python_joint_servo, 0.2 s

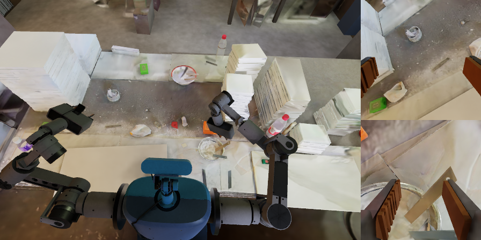R joints 25 81 -55 86 114 75, 408 -282 108, -1 -34 -94, -54 -79 29, 33. L joints -78 23 -116 -102 101 -18, 370 403 371, 77 0 -64, -35 -84 -41, 68. Camera -103 -46 1084, 53 2 -85, 4 -100 1
right.servo_j([0.438, 1.406, -0.967, 1.495, 1.981, 1.314])
right.gripper.move(0.033)
left.servo_j([-1.358, 0.402, -2.026, -1.788, 1.757, -0.312])
left.gripper.move(0.068)

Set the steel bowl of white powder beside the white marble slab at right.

right.servo_j([0.438, 1.612, -0.832, 1.520, 1.979, 1.169])
right.gripper.move(0.032)
